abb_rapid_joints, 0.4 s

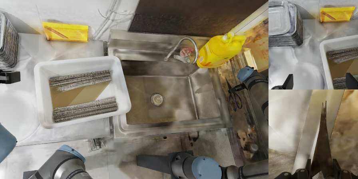R joints -120 -108 -103 -59 90 -46, 419 -762 95, -1 0 -100, 26 -97 0, 39. L joints -45 -54 -110 -86 71 42, 375 424 416, 47 0 -88, -1 -100 -1, 88. Camera 146 196 955, 30 -30 -91, -10 -95 28
T_ROB_R: MoveAbsJ [-120.4,-108.0,-103.4,-59.1,89.9,-46.0], vmax, fine, tool0;
T_ROB_R: g_MoveTo 39.3;
T_ROB_L: MoveAbsJ [-44.9,-54.1,-109.7,-85.6,71.2,42.1], vmax, fine, tool0;
T_ROB_L: g_MoveTo 87.6;

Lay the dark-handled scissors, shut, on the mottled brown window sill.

T_ROB_R: MoveAbsJ [-128.8,-118.1,-97.6,-54.4,90.1,-44.0], vmax, fine, tool0;
T_ROB_R: g_MoveTo 0.0;
